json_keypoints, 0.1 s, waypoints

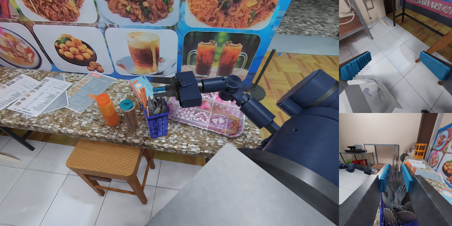R 512 -328 256, 58 81 -5, 82 -58 0, 23. L 579 421 -158, 75 1 -66, -1 -100 -3, 91. Base. Head -42 50. Camera 133 -55 682, 48 -43 -76, -67 -74 -1
{"right": {"points": [442.7, -425.8, 262.1, 494.2, -315.5, 255.5, 529.7, -340.6, 255.6]}, "left": {"points": [489.4, 420.3, -78.5, 578.5, 365.5, -159.6, 580.0, 476.9, -156.6]}, "base": [0.0, 0.0, 0.000], "head": [-0.734, 0.873]}

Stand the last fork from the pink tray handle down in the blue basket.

{"right": {"points": [445.3, -427.2, 254.3, 506.1, -323.4, 248.4, 522.4, -334.9, 248.4]}, "left": {"points": [489.5, 419.9, -78.4, 578.6, 365.0, -159.3, 579.9, 476.4, -156.7]}, "head": [-0.731, 0.871]}
